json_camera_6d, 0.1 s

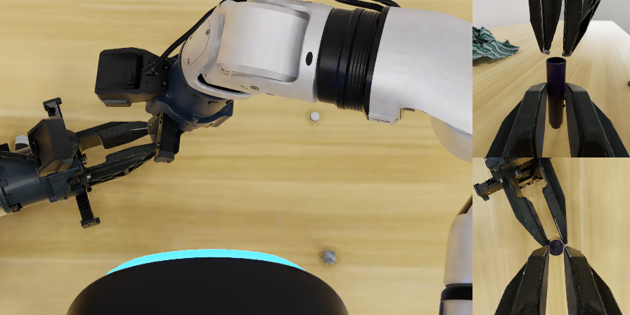R -65 -30 779, -38 26 89, 8 -95 31, 10. L -76 -17 813, 95 -30 10, 32 90 -28, 13. Camera 842, 1 -30 -95
{"right": {"position": [-0.065, -0.030, 0.779], "rotation": [-0.921, -0.186, -0.342, 0.077, -0.948, 0.309], "gripper": 0.010}, "left": {"position": [-0.076, -0.017, 0.813], "rotation": [0.004, -0.301, -0.954, 0.317, 0.905, -0.284], "gripper": 0.013}}

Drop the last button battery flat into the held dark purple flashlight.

{"right": {"position": [-0.045, -0.031, 0.780], "rotation": [-0.923, -0.187, -0.337, 0.078, -0.947, 0.311], "gripper": 0.012}, "left": {"position": [-0.076, -0.017, 0.813], "rotation": [0.004, -0.300, -0.954, 0.317, 0.905, -0.283], "gripper": 0.000}}
